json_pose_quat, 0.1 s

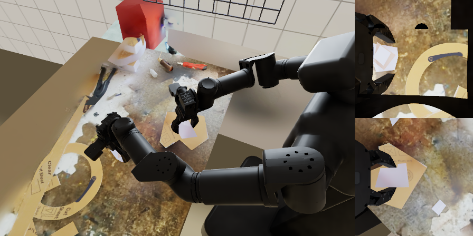R 444 48 9, 4 -2 -100, -47 -88 0, 73. L 597 344 0, 0 0 -100, 100 2 0, 108. Camera 106 524 942, 36 -44 -82, -78 -63 0
{"right": {"position": [0.444, 0.048, 0.009], "rotation": [0.005, 0.970, -0.242, 0.022], "gripper": 0.073}, "left": {"position": [0.597, 0.344, 0.000], "rotation": [0.000, 0.700, 0.714, 0.003], "gripper": 0.108}}

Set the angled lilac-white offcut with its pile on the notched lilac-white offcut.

{"right": {"position": [0.448, 0.044, 0.009], "rotation": [0.009, 0.970, -0.241, 0.027], "gripper": 0.057}, "left": {"position": [0.597, 0.342, 0.000], "rotation": [0.002, 0.701, 0.713, 0.001], "gripper": 0.107}}
